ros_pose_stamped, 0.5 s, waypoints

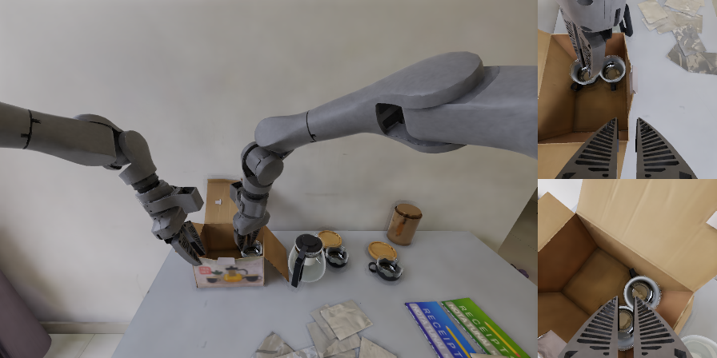R 414 102 95, 23 18 -96, 61 -79 0, 23. L 330 223 130, 0 -34 -94, -100 1 0, 29. Base. Camera -117 25 600, 89 0 -45, 0 -100 0
right_pose: {position: {x: 0.4136, y: 0.1016, z: 0.0952}, orientation: {x: -0.937, y: -0.318, z: -0.140, w: 0.046}}
right_gripper: {position: 0.0233}
left_pose: {position: {x: 0.3298, y: 0.2229, z: 0.1301}, orientation: {x: 0.692, y: -0.700, z: 0.124, w: 0.123}}
left_gripper: {position: 0.0288}
base: {forward: 0.0000, left: 0.0000, turn_left: 0.000}

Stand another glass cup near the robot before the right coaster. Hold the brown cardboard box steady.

right_pose: {position: {x: 0.4221, y: 0.1097, z: 0.0552}, orientation: {x: -0.937, y: -0.317, z: -0.140, w: 0.047}}
right_gripper: {position: 0.0244}
left_pose: {position: {x: 0.3277, y: 0.2194, z: 0.1195}, orientation: {x: 0.693, y: -0.700, z: 0.122, w: 0.124}}
left_gripper: {position: 0.0301}
base: {forward: -0.0002, left: -0.0003, turn_left: 0.000}
